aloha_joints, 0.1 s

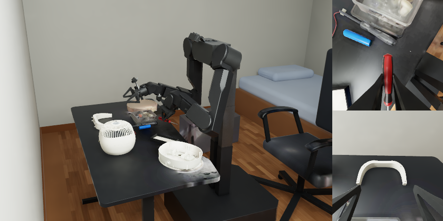R joints 3 6 -3 -114 -4 0 41, 438 -240 141, 94 -3 -34, -2 -100 3, 99. L joints 26 -22 -71 118 29 16 -79, 267 -23 65, 21 -37 -90, -88 -48 -1, 17. Camera 908 1746 802, -32 -88 -34, -94 35 0
[0.462, -0.388, -1.233, 2.056, 0.509, 0.271, -1.375, 0.17, 0.048, 0.101, -0.045, -1.989, -0.076, -0.005, 0.724, 0.99]

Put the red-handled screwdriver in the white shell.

[0.469, -0.403, -1.233, 2.064, 0.521, 0.268, -1.373, 0.02, 0.050, 0.121, -0.056, -1.993, -0.105, 0.010, 0.739, 0.99]
